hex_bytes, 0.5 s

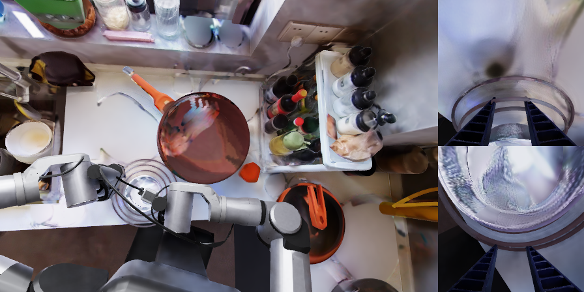R -19 883 -105, -17 98 -10, 42 16 90, 45. L -200 885 -22, 8 100 -4, 42 0 91, 45. Camera 910, 18 97 13, 98 -18 0

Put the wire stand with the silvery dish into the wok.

80D8077F48007F88089197A180780C7F28047F3900
